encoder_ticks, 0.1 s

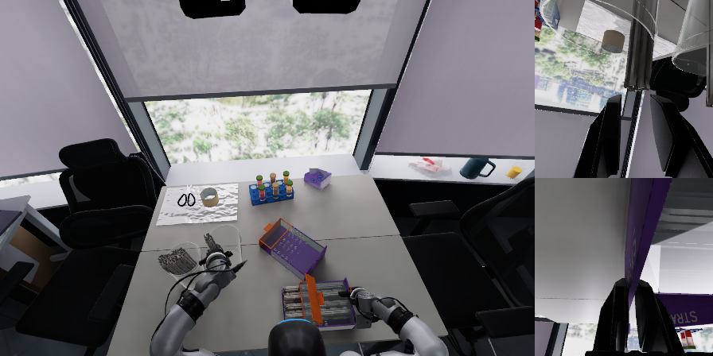R joints -82 -102 86 -26 -55 -33 30, 257 -238 78, 46 1 -89, -2 100 0, 5. L joints -134 87 -114 -16 31 0 -60, 369 235 252, 78 29 -55, -46 86 -19, 20. Camera -48 46 1020, 69 -1 -72, -4 -100 -3
1120,883,3025,1755,1417,1669,2386,5,519,3041,748,1860,2398,2045,1368,20

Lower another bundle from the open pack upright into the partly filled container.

1117,884,3023,1769,1416,1653,2379,0,524,3004,774,1806,2283,2143,1287,21
